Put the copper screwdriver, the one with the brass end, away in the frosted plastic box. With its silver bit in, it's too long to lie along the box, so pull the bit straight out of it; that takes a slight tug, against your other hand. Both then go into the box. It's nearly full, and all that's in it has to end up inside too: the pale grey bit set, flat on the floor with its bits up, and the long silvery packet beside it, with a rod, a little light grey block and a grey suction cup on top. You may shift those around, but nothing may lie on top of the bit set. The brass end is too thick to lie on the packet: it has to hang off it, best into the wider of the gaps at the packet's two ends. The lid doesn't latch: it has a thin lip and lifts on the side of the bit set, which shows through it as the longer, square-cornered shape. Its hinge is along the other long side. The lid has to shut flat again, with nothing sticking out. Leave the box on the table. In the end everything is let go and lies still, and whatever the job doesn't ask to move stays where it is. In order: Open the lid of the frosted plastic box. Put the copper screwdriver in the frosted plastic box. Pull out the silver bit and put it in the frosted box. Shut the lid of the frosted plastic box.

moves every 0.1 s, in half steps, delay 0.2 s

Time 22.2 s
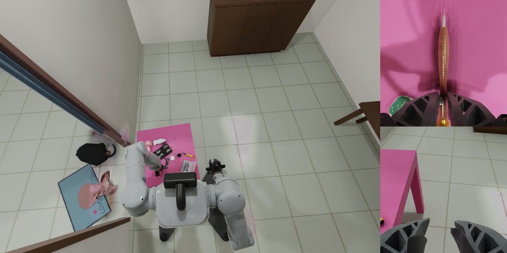C567 R544827320488559580599499516027e563742205 L433867306500600499400500502006e423723309

L506464507502480500494
L509464512502480500494
L506478509502488498494
L506480509502490498494
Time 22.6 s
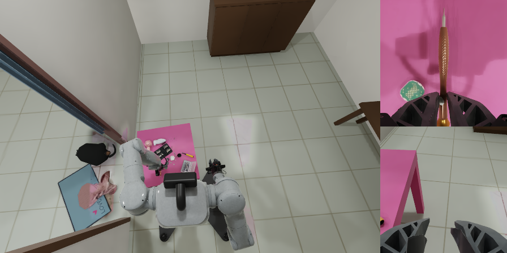C567 R544827320488559580599499516027e563742205 L433861307500600499400500493006e420718311

L504480507500490500494
L506480511502490500494
L504482509502492500494
L502486508500492500494
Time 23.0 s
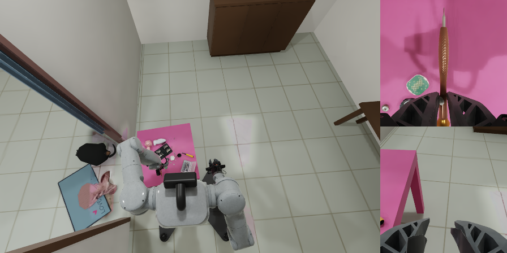C567 R544827320488559580599499516027e563742205 L435858307500600499401500485006e418714312

L502486510502494500494
L502486508502494500494
L501486506500492500494
L502490508
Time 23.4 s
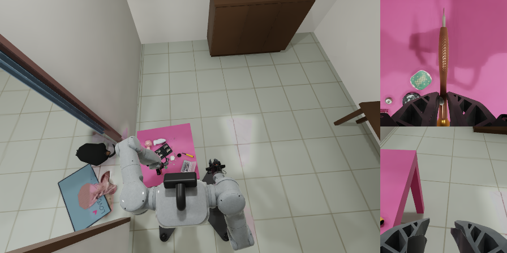C567 R544827320488559580599499516027e563742205 L435855307500600499402500481006e417712312

L502494508
L501496506
L501496506
L501496504
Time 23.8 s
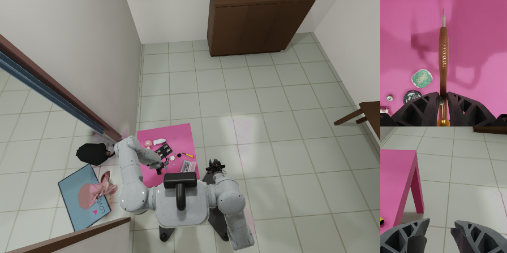C567 R544827320488559580599499516027e563742205 L435854308500600499402500478006e416711312

hold
hold
hold
hold
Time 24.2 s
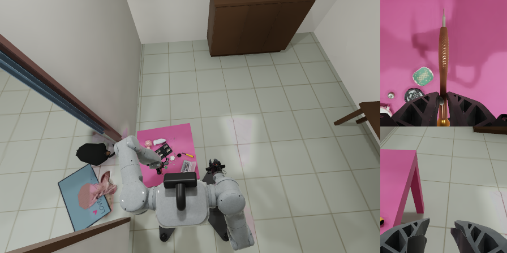C567 R544827320488559580599499516027e563742205 L435854308500600500402500478006e416711312

L502500502502498500494e500502498
L511504502502490498494e497506497
L525506503501482496494e495510495
L537510502500472492494e492518491
L544512503502464489494e489522488
L548512506502456489494e489526486
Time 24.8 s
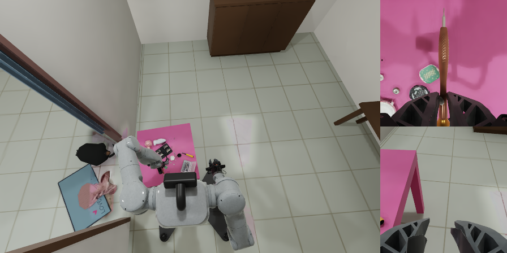C567 R544827320488559580599499516027e563742205 L439854309502600500405502468006e415712311

L552512505500448490494e486530483
L553510509498442490494e486532481
L551510509496438489494e483532477
L545508511494432489494e482534475
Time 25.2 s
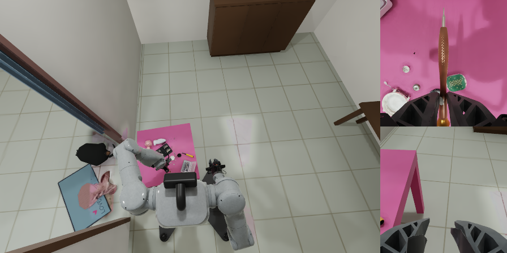C567 R544827320488559580599499516027e563742205 L450856311509600503426509434006e412717308

L537508509490428492494e482534471
L530506506486426493494e481534469
L525506501482424494494e481532467
L518504498480424494494e480532465
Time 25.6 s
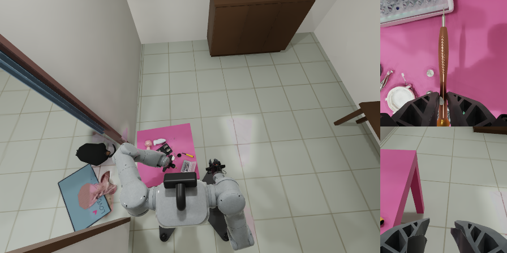C567 R544827320488559580599499516027e563742205 L457857314514599502463507407006e409723303

L515502495478426494494e480530465
L510500492474428495494e480526465
L510496488472430494494e480524465
L506494489472432492494e480522463
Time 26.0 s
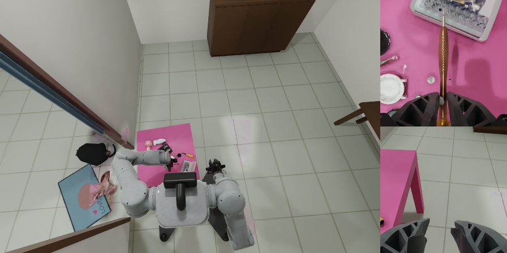C567 R544827320488559580599499516027e563742205 L460857313518598496517492402006e405728297

L505492487472436492494e480520465
L504490489472442492494e483516467
L506486489472446492494e485514468
L505486493474452491494e485512470
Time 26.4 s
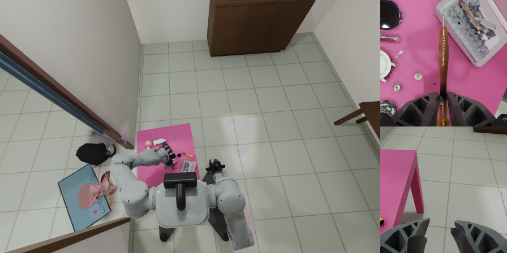C567 R544827320488559580599499516027e563742205 L462854311530594486562469428006e401732290

L505486495478460491494e488510474
L501488496480466492494e489508478
L499490496484472493494e490506482
L499492496489480494494e493504485
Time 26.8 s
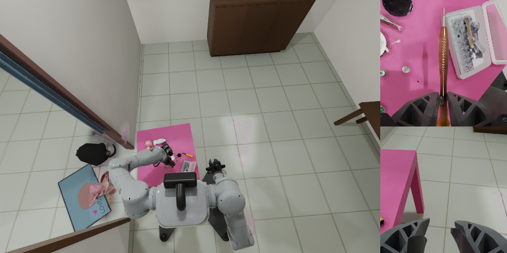C567 R544827320488559580599499516027e563742205 L464850311541589482577455454006e398734285

L499498494493490497494e496504491
L498502492e499504496
L498504490
L498504492
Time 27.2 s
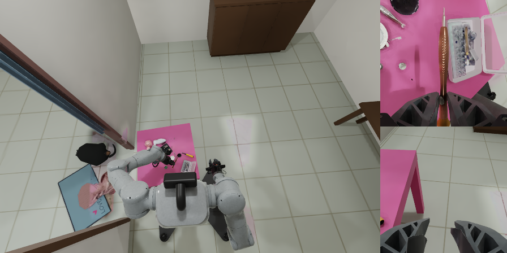C567 R544827320488559580599499516027e563742205 L464848312546587482580450466006e397734283

L498504492
L498504492
L500502492
L501502494
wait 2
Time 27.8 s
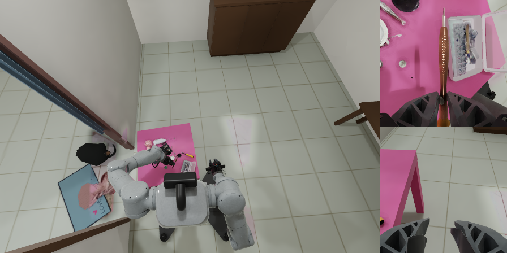C567 R544827320488559580599499516027e563743205 L464849311546587481580450466006e397735283

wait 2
R497500503e500502502
R490502508499504506500e499506506
R477506517499506513500e499514515
R464510524498508519500e499522525
R452512533497512523500e499526533
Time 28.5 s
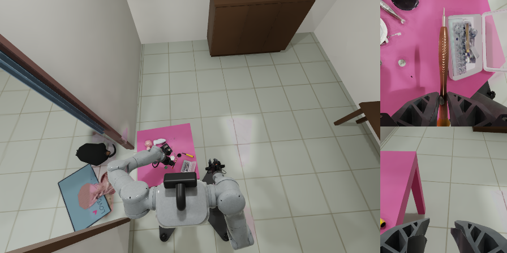C567 R543827321488559580599502514027e563743206 L464849311546587481580450466006e397735283

R441514537493512526500e501532541
R429516540490510531500e500534547
R421516542488510531500e499536553
R412518539486510532500e498536560
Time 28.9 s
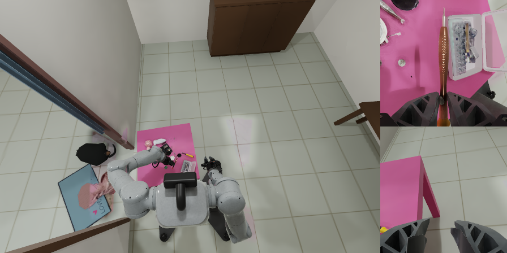C567 R533830327484560579598521504027e563749213 L464849311546587481580450466006e397735283

R401520536482508532500e498534566
R398520530480504531500e499532570
R397518526478500529500e498530574
R399518517475498526500e498526576
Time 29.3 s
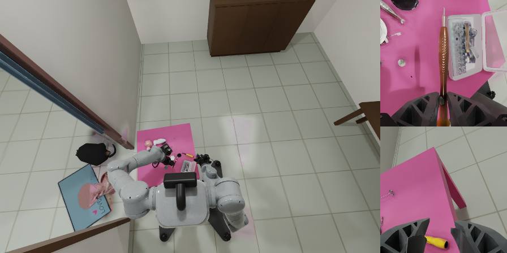C567 R512836333474565571588546491027e562756226 L464849311546587481580450466006e397735283

R404516510472496522500e498520578
R409514503471494518500e499516580
R418512499472492514500e498512578
R427512493474492512500e498508574
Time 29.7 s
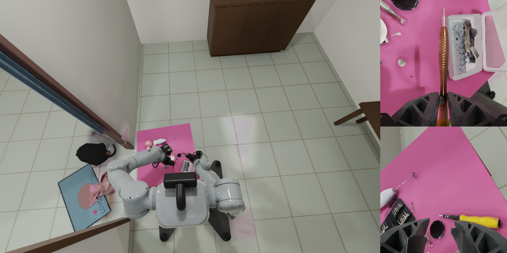C567 R495839334462572558580557481027e562760239 L464849311546587481580450466006e397735283

R438512489473490510500e499504572
R450510486475490505500e500500567
R463508490478490503500e499496562
R471506488482490500500e499496553
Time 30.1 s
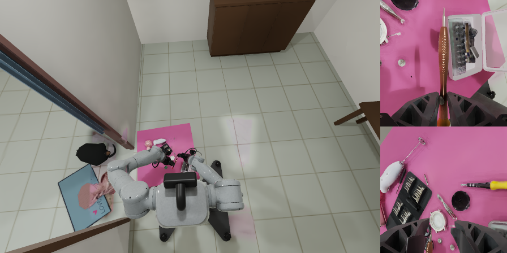C567 R479843331452579537575559471027e561761254 L464849311546587481580450466006e397735283

R483506489484492499500e499494545
R488504492487494499500e500494537
R495504497491496498500e500494529
R498502498e499496516
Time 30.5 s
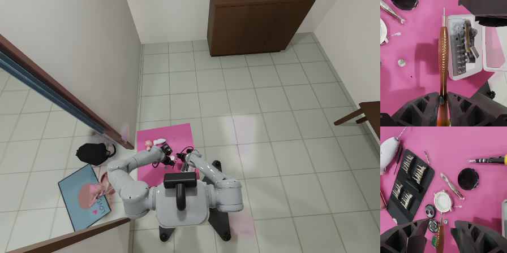C567 R474844327449583524576556468027e561761263 L464849311546587481580450466006e397735283

Re502498508
hold
hold
hold
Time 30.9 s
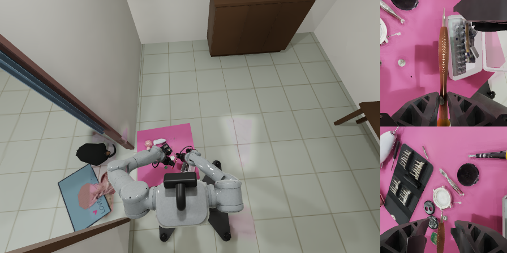C567 R473844327449583522577555468027e561760266 L464849311546587481580450466006e397735283

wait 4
R492510502498500500492
R485518505498500500492
R477520507500500500487
R477520507500498500491
R484512503500498500495
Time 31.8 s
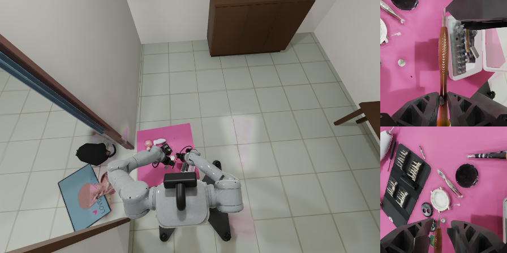C567 R472847328450584521577555467018e559760267 L464849311546587481580450466006e397735283

R492502502500500500488
R496498499500500500488
R496498499
R496498499
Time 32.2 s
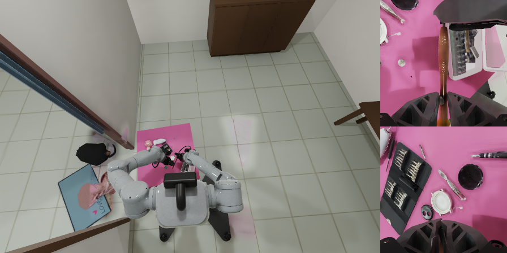C567 R470849329450584521577554468001e556761269 L464849311546587481580450466006e397735283

R496498499
R496498499
R500498508
R503500514
R506500519
R505498513
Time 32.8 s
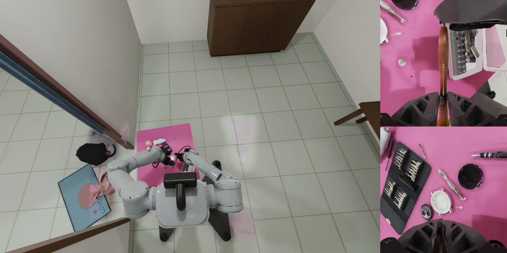C567 R470849329450584521578554468001e556761269 L464849311546587481580450466006e397735283

R504498511
R504500511
R505500515
R505500513
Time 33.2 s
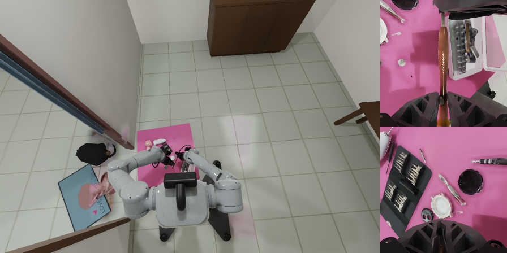C567 R471849331450584521578554468001e556760271 L464849311546587481580450466006e397735283

R505500513
R504500509
R503500505
hold
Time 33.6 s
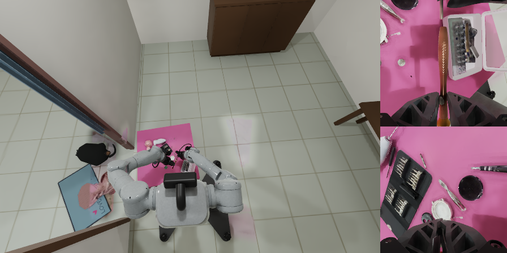C567 R472849333450584521577555468001e556760272 L464849311546587481580450466006e397735283

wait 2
R522506489495498487499
R542512479492494473499
R546512476491492469499
R546514474489490468499
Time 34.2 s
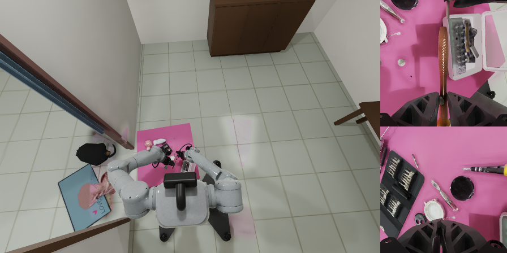C567 R475850332455588518581548467001e556760272 L464849311546587481580450466006e397735283

R543512472489490468499
R542512475489492470499
R541514473489492470499
R542514475489492468499
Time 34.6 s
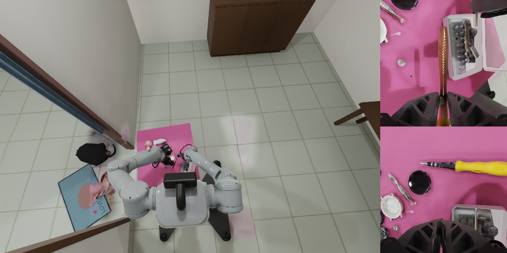C567 R485853326477597509592525470001e554759274 L464849311546587481580450466006e397735283

R534520476493492475499
R525524482495496485499
R523522485496498489499
R512520491499498494499
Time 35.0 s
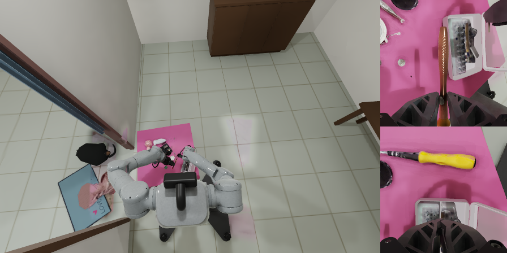C567 R494857321497600501596503473001e551759276 L464849311546587481580450466006e397735283

R507520494
R507518494
R505514495
R503512495
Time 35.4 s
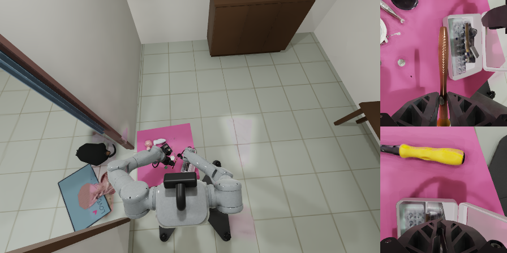C567 R496861320499600500596501474001e550759276 L464849311546587481580450466006e397735283

R503510495
R503510495
R503512495
R503510495
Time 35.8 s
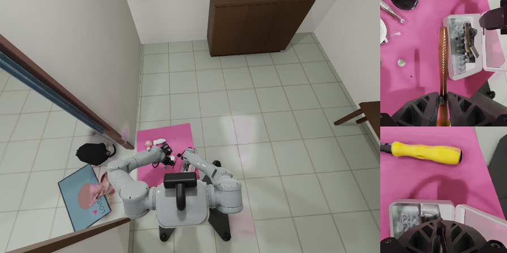C567 R497863320499600500596501474001e549759276 L464849311546587481580450466006e397735283

R502506498
hold
hold
hold
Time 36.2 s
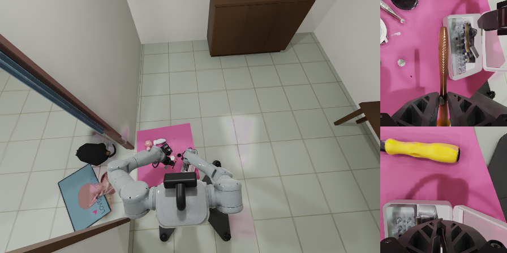C567 R497864319499600500596501474001e549759276 L464849311546587481580450466006e397735283

hold
R500504498
R502510498
R503508497500500498514
R502502500500500498509
R500500500500500500505
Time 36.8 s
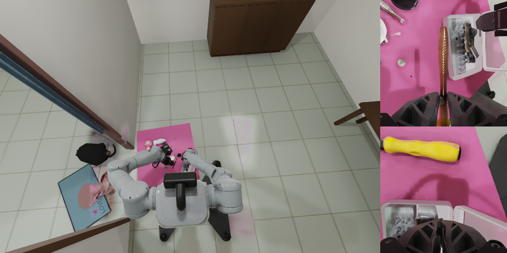C567 R497866319499600500597501474003e549759276 L464849311546587481580450466006e397735283

hold
hold
hold
R502470502
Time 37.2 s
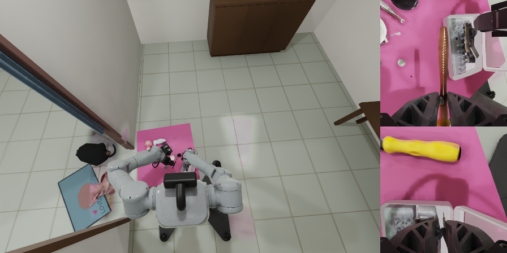C567 R497866319499600500597501474010e549759276 L464849311546587481580450466006e397735283

R503440503500500502500
R498428509
R516434509502502508511
R529438512505502513511
R542444514504504511506
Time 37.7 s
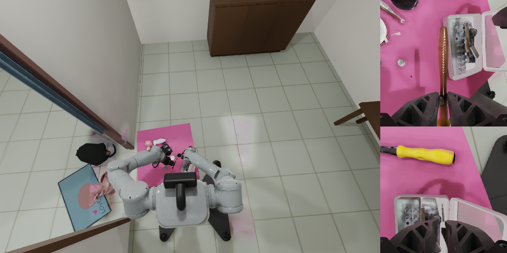C567 R498855320498600500596502474012e555759274 L464849311546587481580450466006e397735283

R546448513504504511516 L518504498503498512494e506500509
R552452515505502513515 L536508494507496521494e514508509
R556454515505502513509 L553504491509498521494
R557454516504504511516 L551506489509496521494
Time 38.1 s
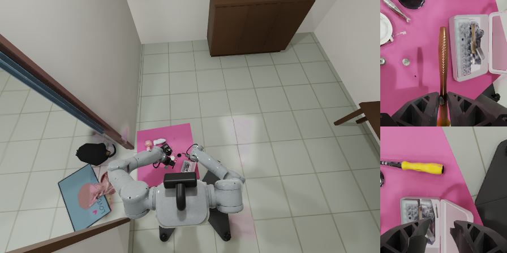C567 R506843322489599504595512472030e568757270 L465850311540590483584456468006e398735283

R557452516505504513515 L552508485507496521494
R557454516505504513508 L552506485507496521494
R559454516504504511516 L550506487507496521494
R556454515504504511515 L552508485507496521494
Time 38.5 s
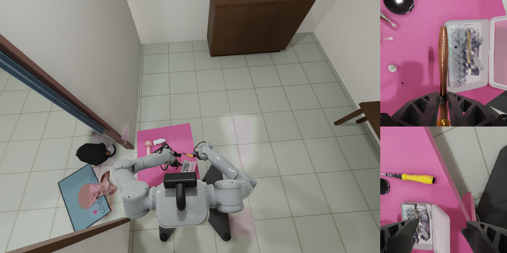C567 R518833326478597507593523470049e583750266 L475852310522597491592476469006e405741285

R557454516504504511509 L550508487509496521494
R556454515504504511516 L544514486506498519494
R552456515504502511515 L536518488503498516494
R548464512504502509509 L530518487503498514494
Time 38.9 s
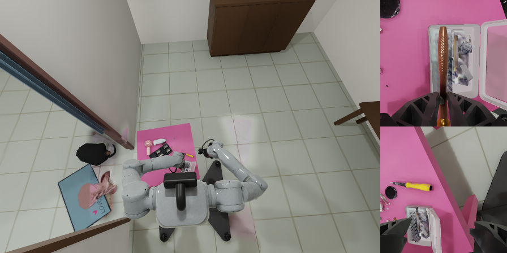C567 R528823329469595511589533469070e594742263 L484854308507600498595493471006e416746286

R539472510504502507500 L520516490503498512494
R521486504 L512510491
R508496500 L509516494
L509522494
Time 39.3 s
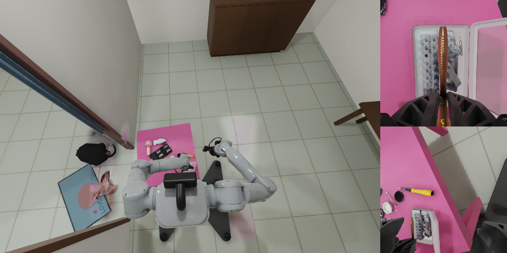C567 R535818331465593513587538469078e600736261 L489856307500600500596500472006e424750286

L510522492
L507518494
L505514495
L505512495
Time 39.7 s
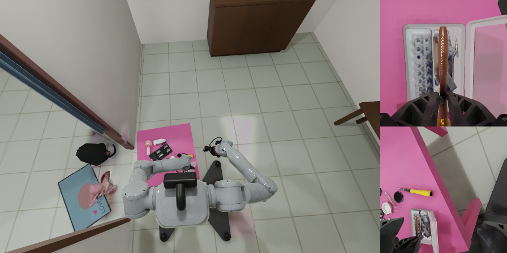C567 R535818331464593513587538469078e600735260 L490860307500600500596500472006e427751286

L505512495
L505512495
L505512495
L505510495
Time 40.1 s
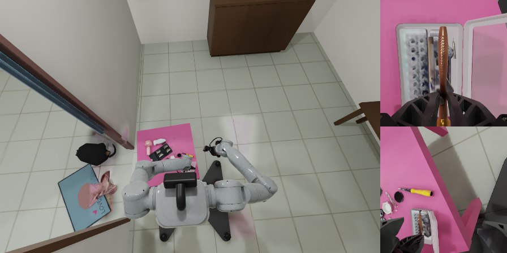C567 R535818331464592513587538469078e600735260 L491862306500600500596500472006e429752286

L503506495
L501502496
hold
hold
